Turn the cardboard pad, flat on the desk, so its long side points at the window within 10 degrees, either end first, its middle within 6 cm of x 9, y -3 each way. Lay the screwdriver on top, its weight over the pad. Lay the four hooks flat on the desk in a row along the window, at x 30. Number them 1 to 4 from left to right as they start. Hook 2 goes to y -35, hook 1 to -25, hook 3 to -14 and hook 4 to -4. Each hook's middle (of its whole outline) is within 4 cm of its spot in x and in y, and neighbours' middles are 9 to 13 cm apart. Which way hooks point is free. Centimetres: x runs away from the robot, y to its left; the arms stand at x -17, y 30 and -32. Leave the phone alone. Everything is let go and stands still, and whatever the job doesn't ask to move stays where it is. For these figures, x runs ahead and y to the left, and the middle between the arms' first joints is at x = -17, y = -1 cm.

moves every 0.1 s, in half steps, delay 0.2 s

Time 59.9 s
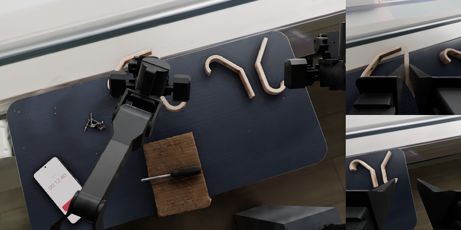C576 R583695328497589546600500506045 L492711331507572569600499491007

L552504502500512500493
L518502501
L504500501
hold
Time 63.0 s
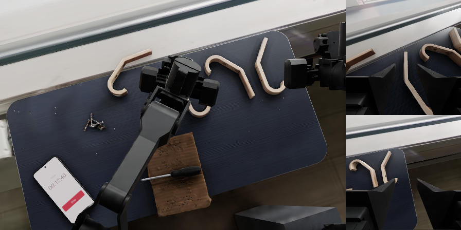C576 R583695328497589546600500506045 L508715332516572567597499477044

hold
hold
hold
hold
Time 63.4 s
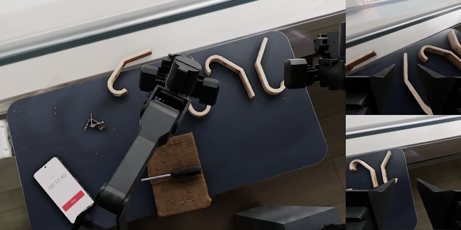C576 R583695328497589546600500506045 L508714332516572567597499477044

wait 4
L487502504498502502500
L454504511495508505500
L410508519491518509500
L372512519488524510500
L353508512487526508500
L352506502489528504500
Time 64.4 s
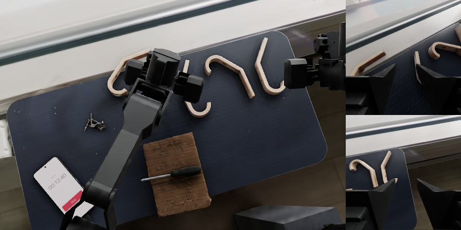C576 R583695328497589546600500506045 L492715335519577561595502468044

L369500495492526501500
L394500490496520499500
L437498491498512500500
L477498494500506500500
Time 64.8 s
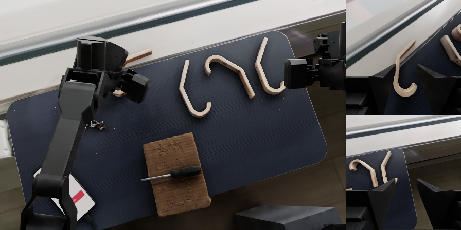C576 R583695328497589546600500506045 L467715335527580553589500454044

hold
hold
hold
hold
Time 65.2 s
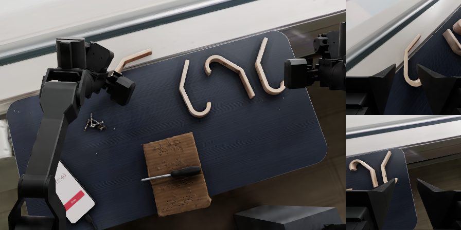C576 R583695328497589546600500506045 L462715334530580552587500451044

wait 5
L500510500500500500489
L502520502500500500489
L502526502
L502528502498502500505
L500524502
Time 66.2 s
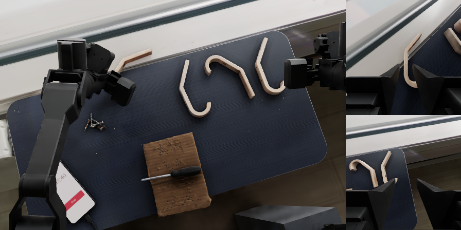C576 R583695328497589546600500506045 L462718334530580552587500450035

L500520502
L500516500
L500516500
L500510500500500500467
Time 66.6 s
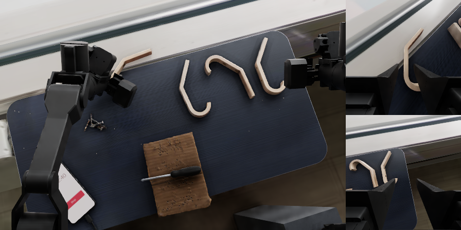C576 R583695328497589546600500506045 L463722334531580551586499450033

L500506500500500500467
L500502500500500500482
L500502500500500500493
L500502500500500500493
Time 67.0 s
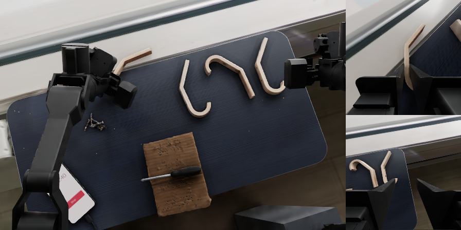C576 R583695328497589546600500506045 L463723334531580551586499450008

L500500500500500500493
L500496500
L500488500
L500480500
L500476500
L500476500
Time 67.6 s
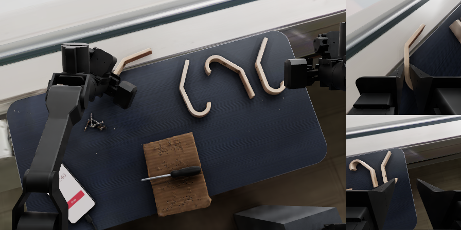C576 R583695328497589546600500506045 L463722334531581551586499450008

L500476500
L500474502
L500478500
L500484500
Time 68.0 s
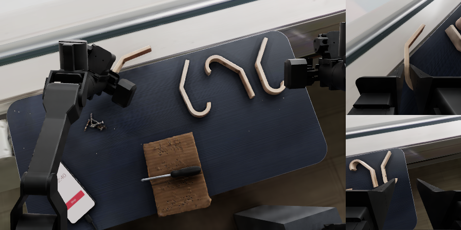C576 R583695328497589546600500506045 L463718334531580551586499450008

L500492502
hold
hold
hold
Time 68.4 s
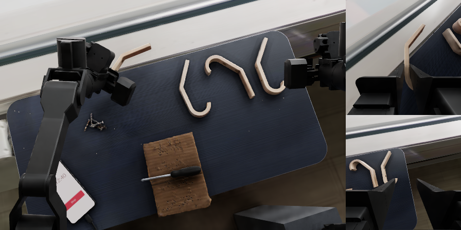C576 R583695328497589546600500506045 L463716334531580551586499450008

hold
L505496497500498500493
L518500485500492500493
L535500471498486500493
L551502457498480500493
L553500445498476500493
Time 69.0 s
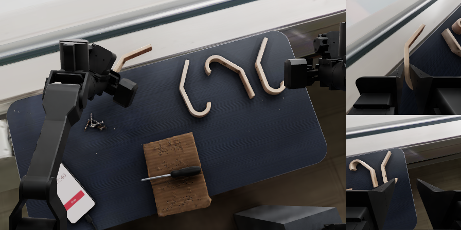C576 R583695328497589546600500506045 L466716331528581552589499454008

L552502435500474500493
L545504432500476498493
L536506435502478498493
L526502447502482498493
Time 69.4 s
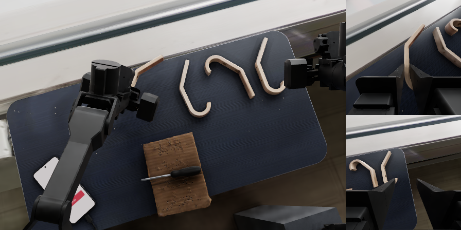C576 R583695328497589546600500506045 L476716319518581555595500469008

L513502466502488498493
L504500484
hold
hold
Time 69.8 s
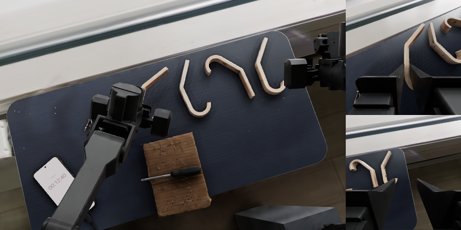C576 R583695328497589546600500506045 L480716311514580558597499477008

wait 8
L500508502
L500516502
L500522500
L500522500
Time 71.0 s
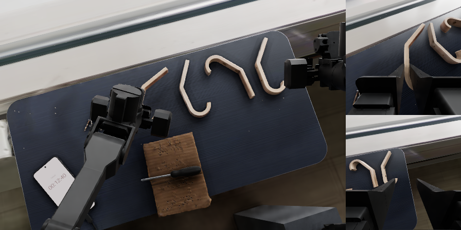C576 R583695328497589546600500506045 L480717311514580558597499477007

L502522500
L500522500
L502518500
L500514502
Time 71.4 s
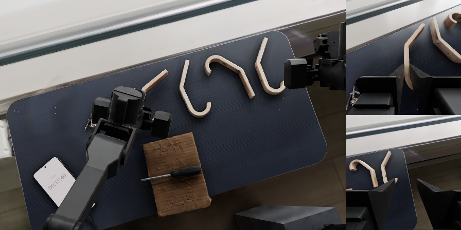C576 R583695328497589546600500506045 L479721311514580558597499477007

L502510500500500500520
L498504500500500500520
L500502500500500500518
hold
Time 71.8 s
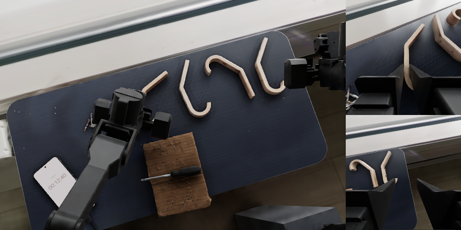C576 R583695328497589546600500506045 L479723311514580558597499477019

L500496500
L498488500
L500480500
L500474500
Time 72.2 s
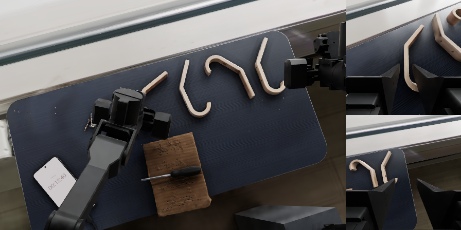C576 R583695328497589546600500506045 L479722311514580558597499477027

L502472500500502500518
L502474500500500500518
L502472500500500500509
L500474500
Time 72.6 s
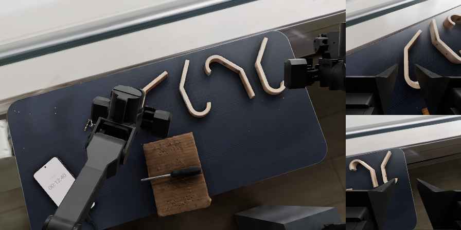C576 R583695328497589546600500506045 L479718311514580558597500477042

L500484500
L502494500
hold
hold
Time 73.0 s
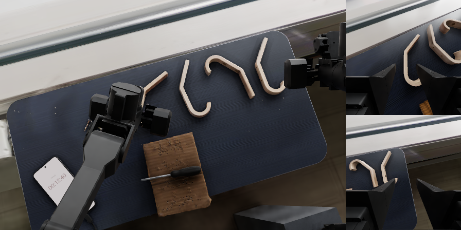C576 R583695328497589546600500506045 L479714311514580558597500477044

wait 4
L478494499500496500500
L420476492498486500500
L348458475494472501500
L298444448492460501500
L282442419492454501500
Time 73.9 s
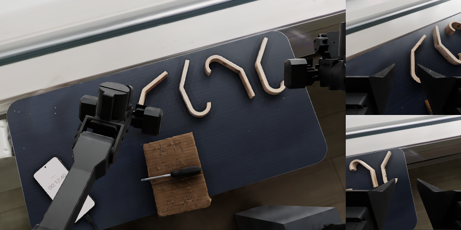C576 R583695328497589546600500506045 L469711310510581558599499484044

L293448396492454499500
L325458387492458499500
L372470398494466499500
L425484432496478499500
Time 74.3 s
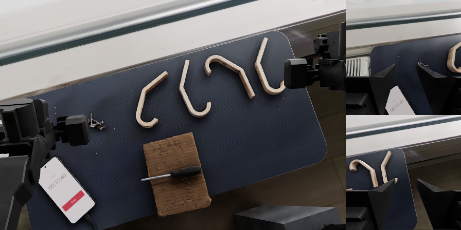C576 R583695328497589546600500506045 L423698291490584553598500519044

L474494470498492500500
L497496493
hold
hold
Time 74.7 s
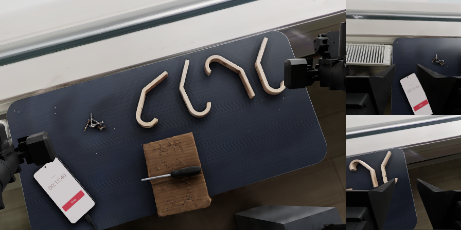C576 R583695328497589546600500506045 L414696282485585551596500528044

hold
hold
hold
hold
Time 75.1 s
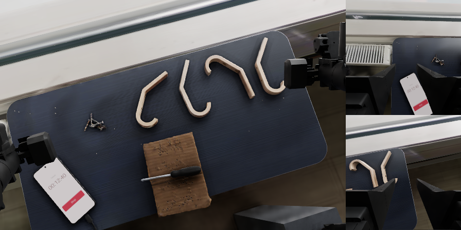C576 R583695328497589546600500506045 L414696282485585551596500528044

hold
hold
hold
hold
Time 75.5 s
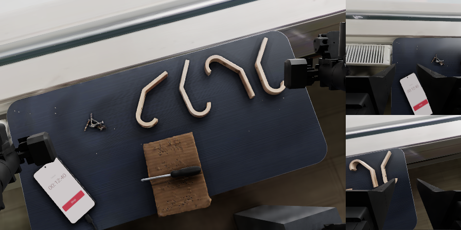C576 R583695328497589546600500506045 L414696282485585551596500528044

hold
hold
hold
hold
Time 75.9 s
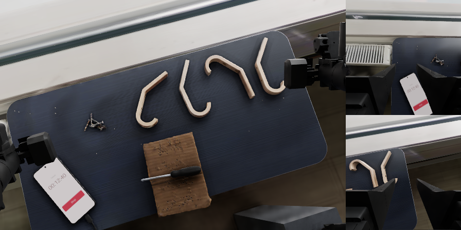C576 R583695328497589546600500506045 L414696282485585551596500528044

done
